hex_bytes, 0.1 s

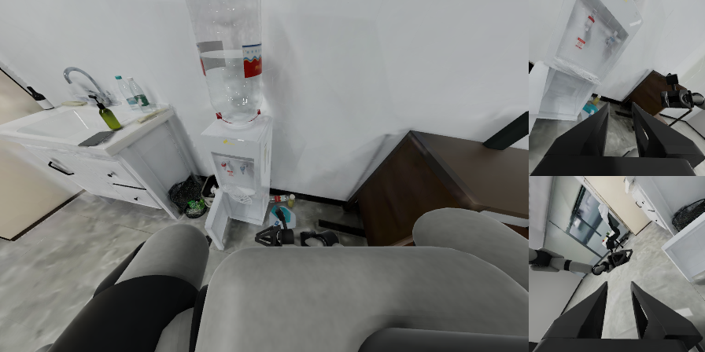R -28 586 231, -100 7 0, 6 74 67, 36. L -247 645 245, 60 -10 79, 60 -60 -53, 34. Base. Camera 1209, -1 72 70, 100 1 0

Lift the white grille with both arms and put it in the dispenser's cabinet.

8008008008008008009AE8008008008008008009ED83A7E9802
